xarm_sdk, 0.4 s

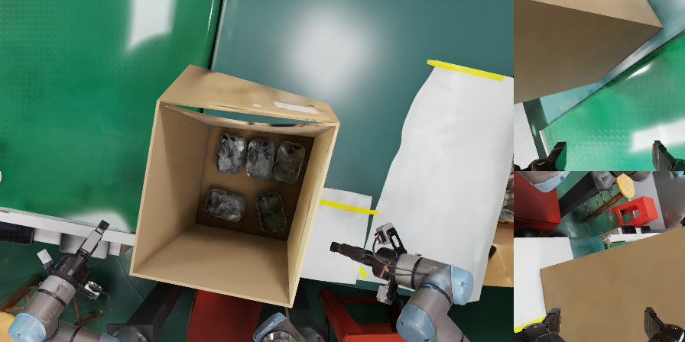R 430 -363 366, 11 72 -69, 36 62 70, 88. L 481 266 343, 66 -32 -68, -49 51 -71, 87. Camera 689 -168 1508, -5 2 -100, 0 -100 -2
right.set_servo_cartesian([429.9, -363.1, 366.0, 134.7, -11.1, 160.7])
right.set_gripper_position(850)
left.set_servo_cartesian([480.6, 266.2, 342.9, -133.9, 10.3, -125.5])
left.set_gripper_position(849)

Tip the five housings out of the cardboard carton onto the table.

right.set_servo_cartesian([446.0, -361.7, 353.0, 126.5, -22.2, 159.4])
left.set_servo_cartesian([504.7, 244.6, 327.0, -127.1, 2.4, -122.7])
